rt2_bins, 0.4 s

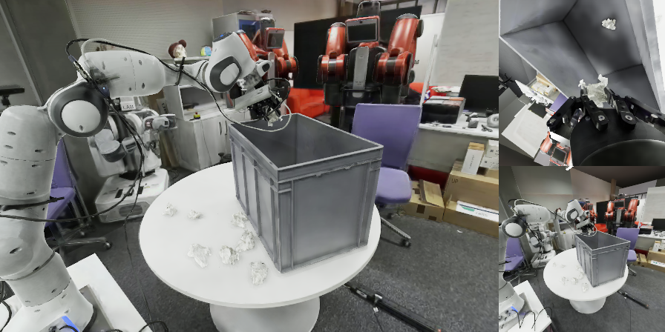R 808 -152 507, 55 -10 -83, -37 86 -36, 41. Camera 57 -757 742, 64 65 -41, 68 -73 -7

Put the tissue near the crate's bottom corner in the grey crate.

0 127 128 128 128 128 128 17
